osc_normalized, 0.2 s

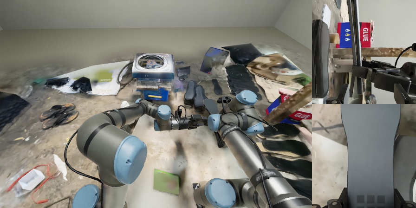R 390 -433 193, 22 0 -98, 2 -100 0, 63. L 377 -333 220, 9 -100 0, 0 0 100, 66. Camera -54 -4 928, 64 -3 -77, -4 -100 0

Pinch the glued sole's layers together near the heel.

[-0.041, -0.048, -0.037, 0.001, 0.008, -0.019, 0.45, 0.000, 0.000, 0.000, 0.000, 0.000, 0.000, -0.51]
